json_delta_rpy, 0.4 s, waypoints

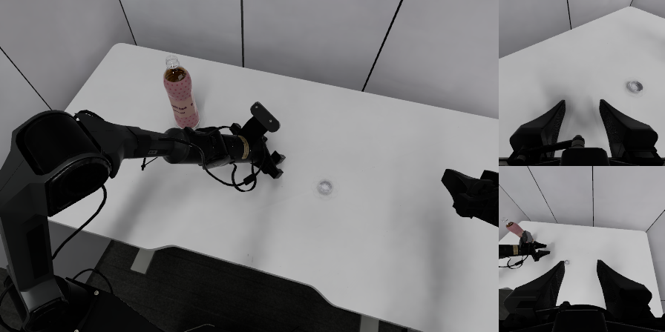R 316 -286 290, 75 33 -57, 31 -94 -15, 55. L 432 27 60, 58 -42 -70, -60 -80 -1, 58. Camera 20 -39 696, 48 14 -86, 28 -96 0

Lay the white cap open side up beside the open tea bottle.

{"right": {"position": {"x": 0.0, "y": 0.0, "z": -0.1}}, "left": {"position": {"x": -55.6, "y": -130.4, "z": -3.8}, "rotation": {"roll": 6.4, "pitch": 8.2, "yaw": 1.2}, "grip": 0.58}}
